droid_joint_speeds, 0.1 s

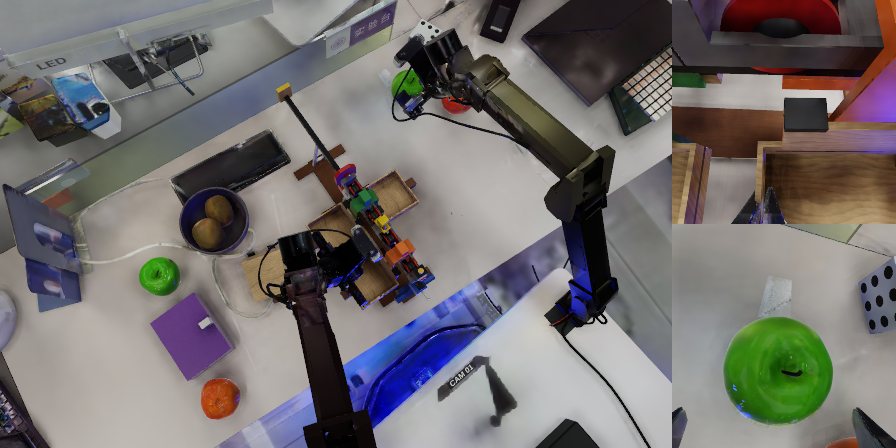R joints -2 131 123 -49 1 -10, 574 -333 96, 50 -6 -87, 9 -99 12, 83. L joints -24 119 93 -47 42 64, 365 8 85, -11 -69 -71, -99 10 6, 3. Camera 277 158 1062, 17 -16 -97, -63 -77 1

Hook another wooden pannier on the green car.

[0.00, 0.00, 0.00, 0.00, 0.00, 0.00, 0.00, 0.00, 0.03, -0.07, 0.10, 0.00, 0.01, 1.00]
